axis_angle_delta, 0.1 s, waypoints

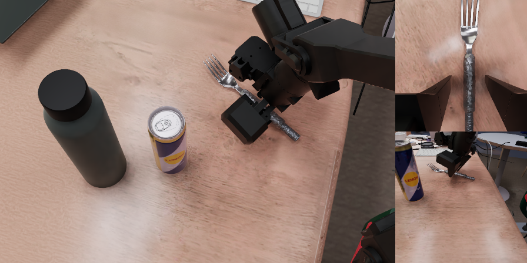R 286 -123 18, 29 -2 -96, -12 -99 -1, 51. Camera 153 224 701, 25 -33 -91, -80 -61 0

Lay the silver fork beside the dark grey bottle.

position: 0.1 0.0 -0.2; rotation: 0.02 -1.00 -0.05 0.3; gripper: 1.2
